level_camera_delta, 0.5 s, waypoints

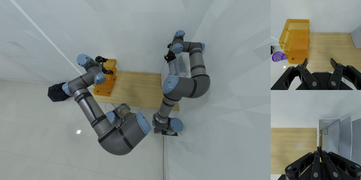R 360 628 760, 1 100 10, 99 0 -11, 4. L -293 555 523, 8 89 45, 99 -3 -13, 88. Camera 963, -4 86 52, 100 4 0

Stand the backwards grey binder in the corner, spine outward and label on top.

R471444487501497500496
